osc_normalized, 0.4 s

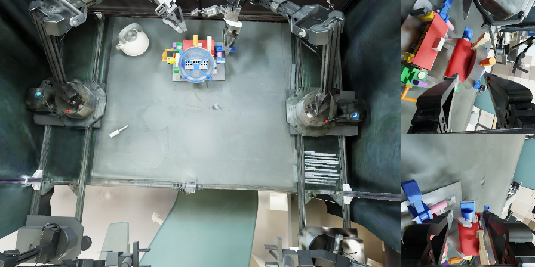R 214 -111 117, -69 22 -68, -71 -3 71, 47. L 251 57 177, -53 -68 -52, -36 -37 85, 39. Camera -291 -28 1016, 18 0 -98, 4 -100 0

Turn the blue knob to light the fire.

[-0.035, 0.013, -0.045, 0.001, 0.008, -0.012, -0.50, 0.001, 0.000, 0.001, -0.001, -0.004, 0.002, -0.23]
